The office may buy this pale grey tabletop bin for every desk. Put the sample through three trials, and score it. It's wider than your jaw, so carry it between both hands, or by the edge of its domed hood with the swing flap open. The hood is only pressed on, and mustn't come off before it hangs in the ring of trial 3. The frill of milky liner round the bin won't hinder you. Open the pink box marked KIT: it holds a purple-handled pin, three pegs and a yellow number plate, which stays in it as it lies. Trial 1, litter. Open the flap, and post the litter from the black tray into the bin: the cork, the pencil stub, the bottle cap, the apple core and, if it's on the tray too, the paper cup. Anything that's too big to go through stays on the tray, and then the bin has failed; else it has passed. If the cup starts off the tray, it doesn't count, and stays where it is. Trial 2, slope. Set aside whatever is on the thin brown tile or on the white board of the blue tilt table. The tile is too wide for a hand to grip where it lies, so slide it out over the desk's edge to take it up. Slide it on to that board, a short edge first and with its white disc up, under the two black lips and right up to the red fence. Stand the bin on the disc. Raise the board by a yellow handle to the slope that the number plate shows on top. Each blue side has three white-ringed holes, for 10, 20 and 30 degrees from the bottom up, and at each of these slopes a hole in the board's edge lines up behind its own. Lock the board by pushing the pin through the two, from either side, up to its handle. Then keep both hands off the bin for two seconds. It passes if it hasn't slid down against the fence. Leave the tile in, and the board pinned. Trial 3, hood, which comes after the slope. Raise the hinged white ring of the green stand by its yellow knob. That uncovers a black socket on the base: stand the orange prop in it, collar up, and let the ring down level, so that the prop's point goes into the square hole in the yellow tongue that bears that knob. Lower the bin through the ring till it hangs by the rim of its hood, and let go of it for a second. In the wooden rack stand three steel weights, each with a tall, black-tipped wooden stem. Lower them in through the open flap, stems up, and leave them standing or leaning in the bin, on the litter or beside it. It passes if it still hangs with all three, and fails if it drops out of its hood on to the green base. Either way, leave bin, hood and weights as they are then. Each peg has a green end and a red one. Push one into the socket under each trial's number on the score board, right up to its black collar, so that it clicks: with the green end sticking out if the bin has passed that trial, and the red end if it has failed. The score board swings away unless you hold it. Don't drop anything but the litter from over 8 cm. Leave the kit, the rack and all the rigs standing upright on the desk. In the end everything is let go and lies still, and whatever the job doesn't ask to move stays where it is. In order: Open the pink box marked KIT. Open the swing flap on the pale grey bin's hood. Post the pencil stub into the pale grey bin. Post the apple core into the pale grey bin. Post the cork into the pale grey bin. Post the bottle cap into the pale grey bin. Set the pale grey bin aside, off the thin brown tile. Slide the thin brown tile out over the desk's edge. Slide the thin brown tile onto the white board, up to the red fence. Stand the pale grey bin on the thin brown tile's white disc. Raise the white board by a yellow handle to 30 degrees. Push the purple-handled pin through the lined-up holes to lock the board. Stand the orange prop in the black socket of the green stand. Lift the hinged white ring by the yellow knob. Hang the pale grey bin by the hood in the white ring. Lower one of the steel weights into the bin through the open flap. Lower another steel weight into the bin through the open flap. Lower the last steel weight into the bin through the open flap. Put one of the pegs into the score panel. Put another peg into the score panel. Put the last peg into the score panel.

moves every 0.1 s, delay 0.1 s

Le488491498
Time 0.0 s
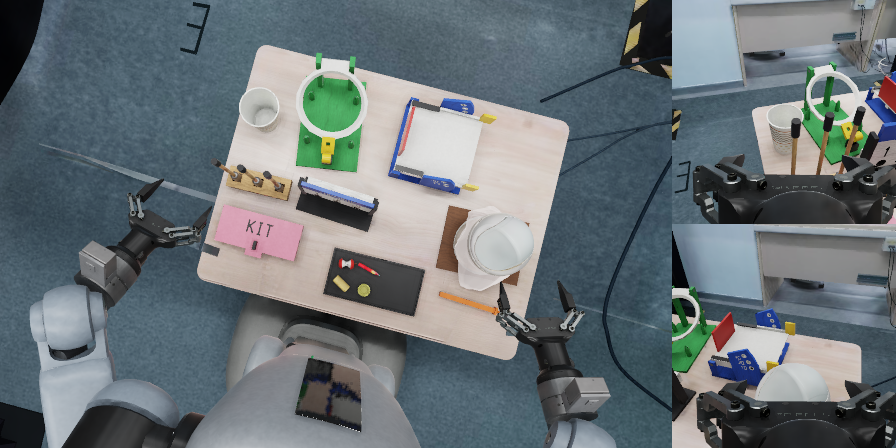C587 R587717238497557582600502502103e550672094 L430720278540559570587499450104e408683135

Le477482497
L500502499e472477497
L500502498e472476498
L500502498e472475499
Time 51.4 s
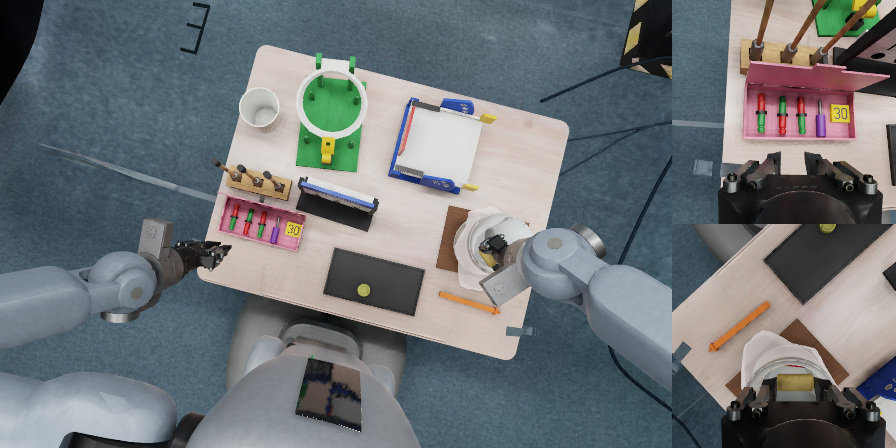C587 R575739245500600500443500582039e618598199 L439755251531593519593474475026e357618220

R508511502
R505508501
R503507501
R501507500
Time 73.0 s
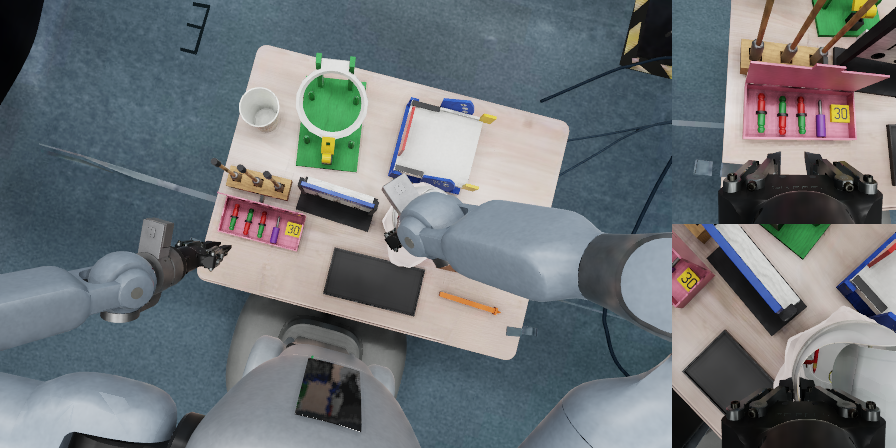C587 R531746257496600498584504554008e579595240 L439755251531593519593474475026e357618220

R494503504
R495502502
R498501502e504505500
Re505505499
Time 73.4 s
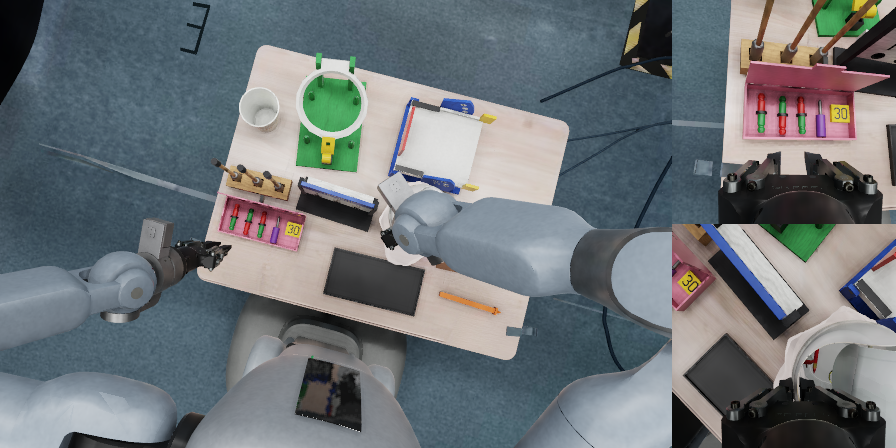C587 R529747258497600498584504555008e578596241 L439755251531593519593474475026e357618220

hold
R499499501
hold
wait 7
R500505500499500502493
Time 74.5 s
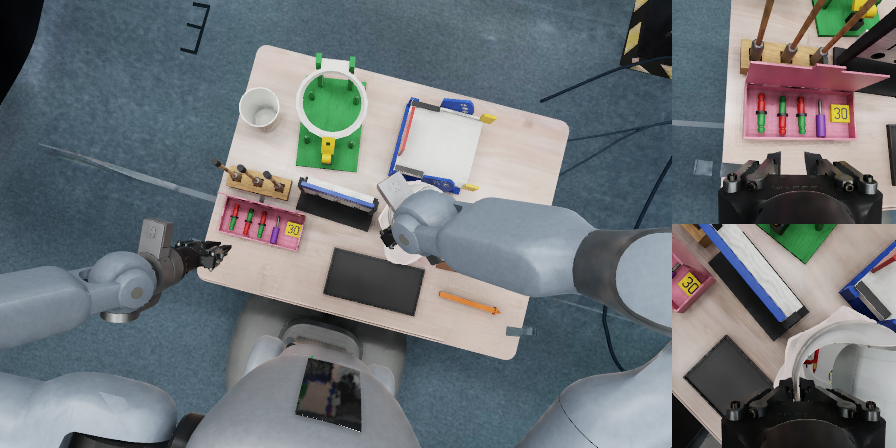C587 R529747258496600498584504554008e580597241 L439755251531593519593474475026e357618220

R500509500498500503493
R501509500498501502493
R502507501499501501493
R502507500
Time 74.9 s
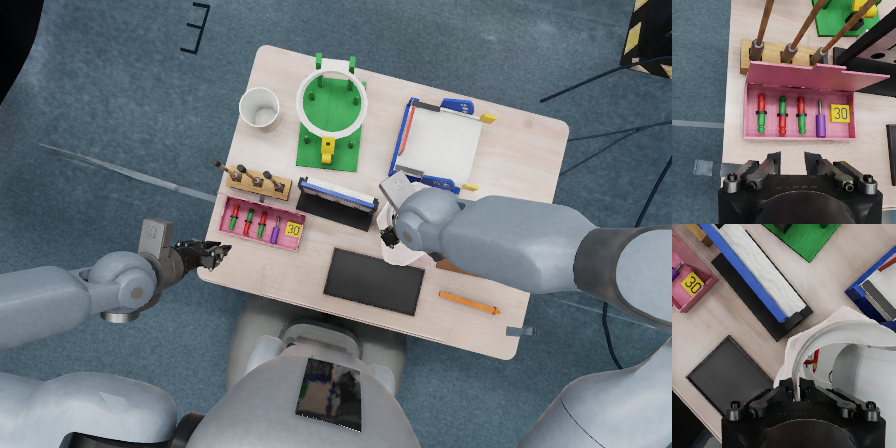C587 R529749258493600496583508555008e581600242 L439755251531593519593474475026e357618220

R502508500499500501493
R501508500
R502508501
R501507500
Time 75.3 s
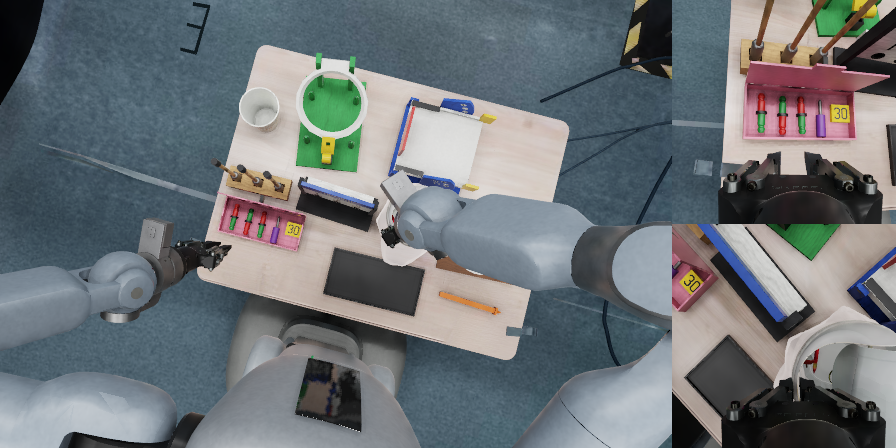C587 R529752258492600495583509555007e581602242 L439755251531593519593474475026e357618220

R501504501
R501502501e504503499
R502501501501501500516e504503499
R501501500500501500516
